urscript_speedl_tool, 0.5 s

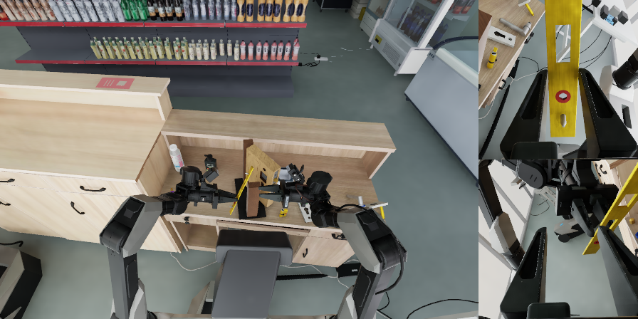R 74 611 386, -100 -4 6, 4 46 89, 39. L -21 683 406, 98 21 5, 15 -50 -85, 23. Camera 1013, 0 76 65, 100 0 0

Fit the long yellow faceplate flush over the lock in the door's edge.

speedl(in_tool([0.000, 0.000, 0.000, 0.00, 0.00, 0.00]), a=5) # right
rq_move(159) # right
speedl(in_tool([0.028, 0.047, 0.021, -0.19, 0.09, 0.07]), a=5) # left
rq_move(255) # left
